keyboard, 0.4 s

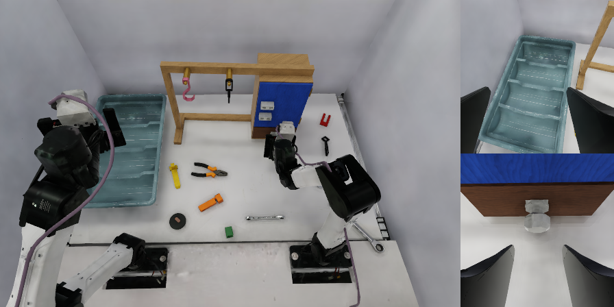R 193 870 585, 1 36 93, 100 1 -2, 57. L -328 507 392, -30 15 94, 95 8 29, 93. Camera 942, 1 85 53, 100 -1 0

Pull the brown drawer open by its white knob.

R> f3 w12
